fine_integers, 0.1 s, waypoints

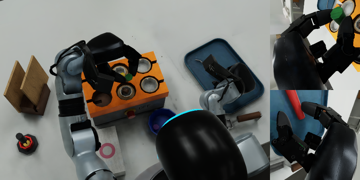R 266 -291 31, 33 15 -93, 40 -92 -1, 32, tips 12 66 132, 11 103 132, -36 41 63. L 296 2 218, -39 -31 -86, -14 95 -28, 16, tips 5 -77 128, 5 -96 128, -41 -45 60. Camera -69 135 950, 40 -17 -90, -39 -92 0
26603,-29128,3061,-29482,-6067,-5569,3236,1180,6569,13220,1146,10274,13193,-3580,4077,6259,29564,227,21809,1092,-26833,4271,1592,498,-7690,12768,524,-9591,12816,-4051,-4454,5981

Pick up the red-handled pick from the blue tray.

26713,-28788,2291,-29358,-6113,-5522,3825,1189,6636,13207,1160,10210,13177,-3580,4077,6258,30189,322,21403,1316,-26779,4277,0,504,-7732,12744,513,-9634,12833,-4051,-4454,5980
